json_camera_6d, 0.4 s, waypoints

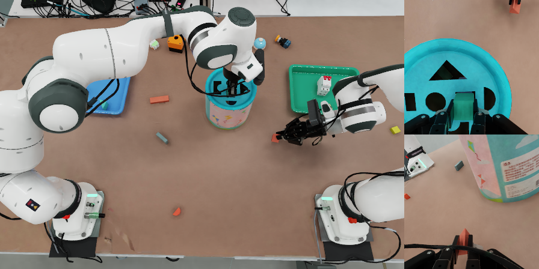R 322 4 1004, -83 23 51, 20 -74 65, 17. L 112 -170 926, 4 36 93, -7 93 -36, 29. Camera 1024, -2 -36 -93
{"right": {"position": [0.322, 0.004, 1.004], "rotation": [-0.522, -0.635, -0.569, 0.195, -0.739, 0.645], "gripper": 0.017}, "left": {"position": [0.112, -0.170, 0.926], "rotation": [0.997, 0.055, -0.061, -0.073, 0.932, -0.356], "gripper": 0.029}}

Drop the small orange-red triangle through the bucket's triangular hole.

{"right": {"position": [0.322, 0.004, 1.005], "rotation": [-0.524, -0.636, -0.566, 0.194, -0.737, 0.648], "gripper": 0.000}, "left": {"position": [0.112, -0.168, 0.932], "rotation": [0.996, 0.061, -0.063, -0.079, 0.933, -0.351], "gripper": 0.000}}
